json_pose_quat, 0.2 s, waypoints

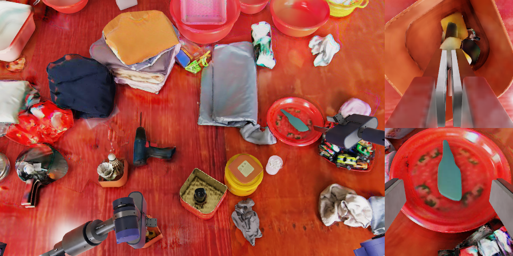R 582 -521 156, 60 40 -69, 55 -83 -1, 63. L 230 148 75, -1 -4 -100, -100 0 1, 3. Camera -20 -24 1284, 47 0 -88, -3 -100 -1
{"right": {"position": [0.582, -0.521, 0.156], "rotation": [0.116, -0.881, -0.264, -0.375], "gripper": 0.063}, "left": {"position": [0.230, 0.148, 0.075], "rotation": [0.019, 0.707, -0.707, 0.012], "gripper": 0.003}}

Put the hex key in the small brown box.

{"left": {"position": [0.230, 0.150, 0.052], "rotation": [0.019, 0.707, -0.707, 0.017], "gripper": 0.000}}
